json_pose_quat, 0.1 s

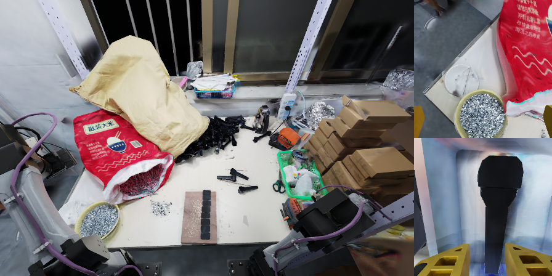R 154 -522 36, 14 5 -99, 6 -100 -5, 24. L 236 443 354, 46 41 -79, 67 -74 0, 93. Camera -91 -50 827, 69 -1 -72, -3 -100 -1
{"right": {"position": [0.154, -0.522, 0.036], "rotation": [0.025, -0.997, -0.027, -0.073], "gripper": 0.024}, "left": {"position": [0.236, 0.443, 0.354], "rotation": [0.115, -0.883, -0.339, -0.303], "gripper": 0.093}}

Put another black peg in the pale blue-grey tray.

{"right": {"position": [0.154, -0.522, 0.039], "gripper": 0.032}}
